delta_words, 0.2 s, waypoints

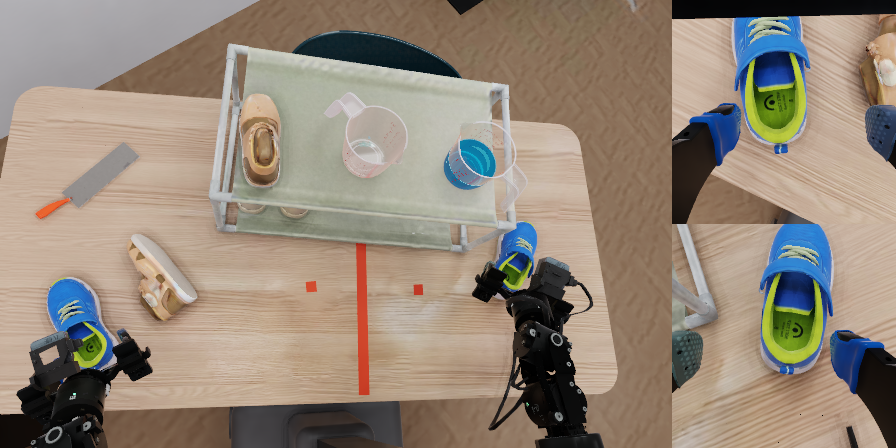R 448 768 132, 25 74 62, 92 2 -39, 86. L -235 764 6, -23 80 55, 90 -5 44, 84. Camera 864, 16 95 27, 99 -17 0

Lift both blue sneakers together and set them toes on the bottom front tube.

R right 10 up 4 away 3 tipaway 2 cw 2 open 1 L left 8 near 5 ccw 1 close 1
